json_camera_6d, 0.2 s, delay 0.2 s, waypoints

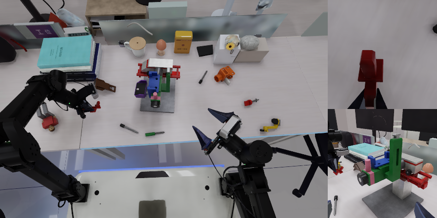R 134 36 580, -73 -63 25, 68 -66 33, 86. L -332 -1 781, 40 32 86, 48 72 -50, 10. Camera 793, 1 -39 -92
{"right": {"position": [0.134, 0.036, 0.580], "rotation": [0.042, -0.408, -0.912, 0.678, -0.659, 0.326], "gripper": 0.086}, "left": {"position": [-0.332, -0.001, 0.781], "rotation": [0.777, -0.616, -0.134, 0.484, 0.719, -0.499], "gripper": 0.010}}

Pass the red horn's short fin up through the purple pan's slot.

{"right": {"position": [0.135, 0.036, 0.581], "rotation": [0.034, -0.408, -0.912, 0.678, -0.661, 0.321], "gripper": 0.088}, "left": {"position": [-0.272, -0.032, 0.791], "rotation": [0.750, -0.503, -0.431, 0.251, 0.818, -0.517], "gripper": 0.000}}
